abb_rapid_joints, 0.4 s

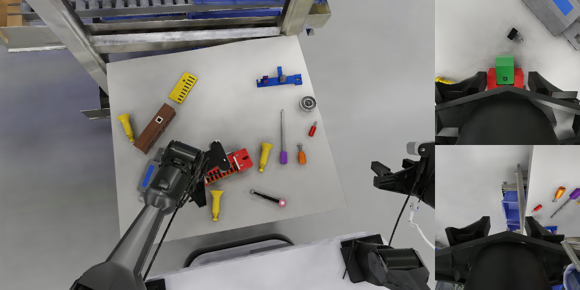R joints -11 47 -43 2 57 -3, 208 -325 147, 55 -6 -83, 10 99 0, 58. L joints -32 102 -73 0 66 45, 281 122 39, 0 0 -100, 98 21 0, 59. Camera 161 84 750, 27 -6 -96, -19 -98 1
T_ROB_R: MoveAbsJ [-10.7,47.5,-43.1,2.2,57.1,-3.5], vmax, fine, tool0;
T_ROB_R: g_MoveTo 58.3;
T_ROB_L: MoveAbsJ [-32.4,101.7,-73.0,0.3,66.4,45.0], vmax, fine, tool0;
T_ROB_L: g_MoveTo 58.8;

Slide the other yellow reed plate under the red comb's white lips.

T_ROB_R: g_MoveTo 57.7;
T_ROB_L: MoveAbsJ [-32.0,98.8,-75.6,0.1,66.7,44.8], vmax, fine, tool0;
T_ROB_L: g_MoveTo 58.3;
